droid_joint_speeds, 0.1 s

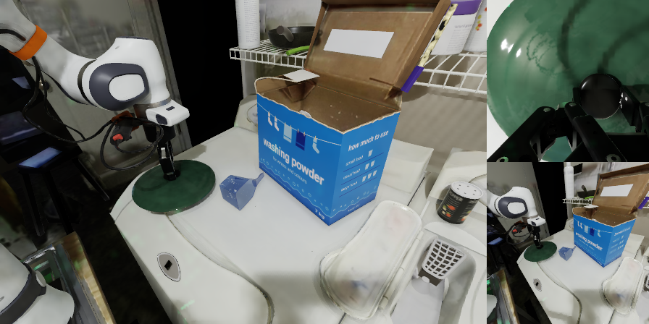R joints -5 -9 18 -152 2 141 40, 397 93 55, -4 -1 -100, 46 89 -3, 44. Camera 200 -465 454, 53 63 -57, 73 -68 -7

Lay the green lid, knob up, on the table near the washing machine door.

[-0.01, 0.10, -0.01, -0.03, -0.01, 0.11, 0.00, 0.95]
